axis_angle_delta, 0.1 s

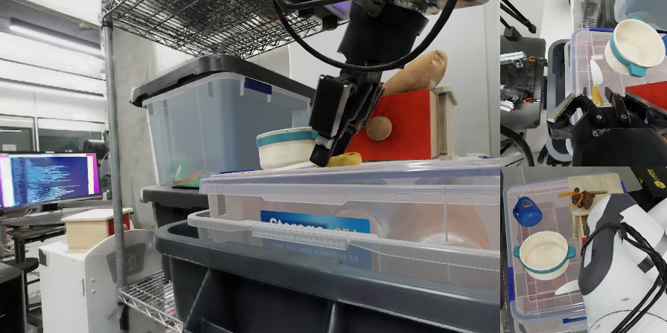R 599 -83 273, 11 49 -87, 99 2 14, 44. Camera 273 -235 269, 75 66 -2, 66 -75 -5

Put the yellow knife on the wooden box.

position: 0.2 -0.1 0.0; rotation: -0.70 0.64 -0.32 0.2; gripper: 4.4
